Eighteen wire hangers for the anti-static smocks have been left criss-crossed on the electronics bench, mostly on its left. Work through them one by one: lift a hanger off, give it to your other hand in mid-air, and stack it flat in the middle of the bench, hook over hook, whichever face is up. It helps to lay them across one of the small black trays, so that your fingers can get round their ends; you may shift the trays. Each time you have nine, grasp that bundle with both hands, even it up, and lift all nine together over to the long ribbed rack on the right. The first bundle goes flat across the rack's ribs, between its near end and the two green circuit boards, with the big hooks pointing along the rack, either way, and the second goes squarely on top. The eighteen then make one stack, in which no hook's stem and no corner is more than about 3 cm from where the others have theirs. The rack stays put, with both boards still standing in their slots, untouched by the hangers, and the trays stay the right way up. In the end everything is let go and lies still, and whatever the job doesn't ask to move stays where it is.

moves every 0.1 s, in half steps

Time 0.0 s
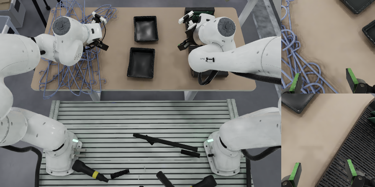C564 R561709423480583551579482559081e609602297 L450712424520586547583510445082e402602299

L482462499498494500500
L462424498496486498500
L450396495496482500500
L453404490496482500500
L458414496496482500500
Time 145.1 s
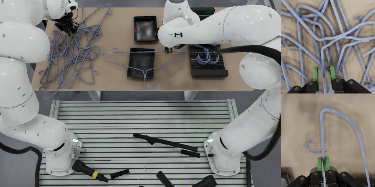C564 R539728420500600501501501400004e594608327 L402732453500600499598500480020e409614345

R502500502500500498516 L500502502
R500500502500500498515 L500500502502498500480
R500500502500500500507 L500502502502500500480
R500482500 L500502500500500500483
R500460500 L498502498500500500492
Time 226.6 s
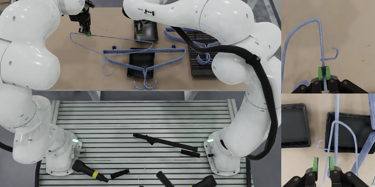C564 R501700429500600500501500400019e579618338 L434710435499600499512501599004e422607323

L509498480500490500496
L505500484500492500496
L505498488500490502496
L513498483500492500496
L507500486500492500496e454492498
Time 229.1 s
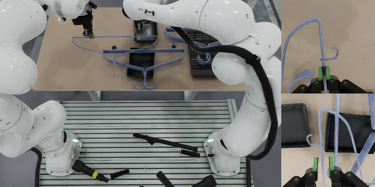C564 R501700429500600500501500400019e579618338 L439707429499600501498499600004e411604319

L496518494e526504505
L498518498
L500512500
L498512500
L498512500
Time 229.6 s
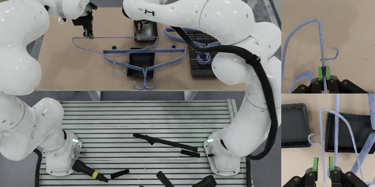C564 R501700429500600500501500400019e579618338 L439708429499600500498500600004e413604318

L498512498
L498512498
L498510500
L498508500
L498506500
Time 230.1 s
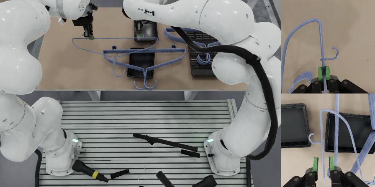C564 R501700429500600500501500400019e579618338 L438709429499600499498501600004e414604319

hold
hold
hold
hold
hold
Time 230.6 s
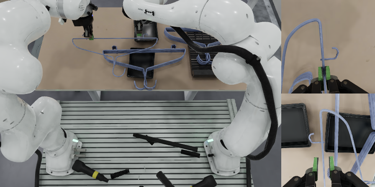C564 R501700429500600500501500400019e579618338 L438709429499600499498501600004e414604319

R498522502
R498544504
R496554504
R498544504
R500526502
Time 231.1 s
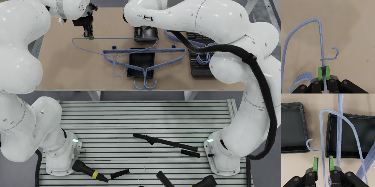C564 R501710430500600500501500400019e578619339 L438709429499600499498501600004e414604319

R500522502
R498512502
R498504502
hold
hold
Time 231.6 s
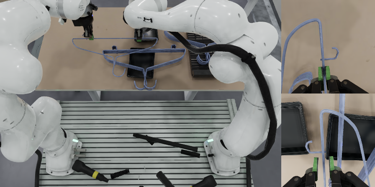C564 R501712430500600500501500400019e577619339 L438709429499600499498501600004e414604319

R500502500498498498480
R500502500498498500480
R498500502500500500483
R500500500500500500492
R500500500500500500495 L500500500500500500516
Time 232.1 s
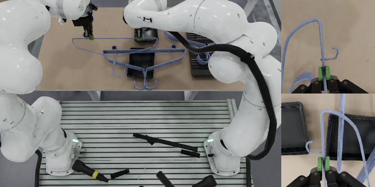C564 R501712430500600500502500400004e577620340 L438709429499600499498501600004e415605319

R500500500500500500495 L500500500500500500516
L504470494500500500515
L505440488500500500506
L505442486
L510474469
